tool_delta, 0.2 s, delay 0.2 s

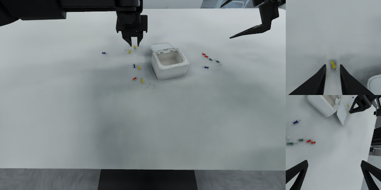R 282 177 388, -74 66 14, -46 -64 61, 99. L -36 266 406, 1 98 21, 100 -1 -2, 25. Base. Camera 288, -1 86 51, 100 1 0

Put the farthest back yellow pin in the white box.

R500500500500500500501 L500500503500500500501 B500500500
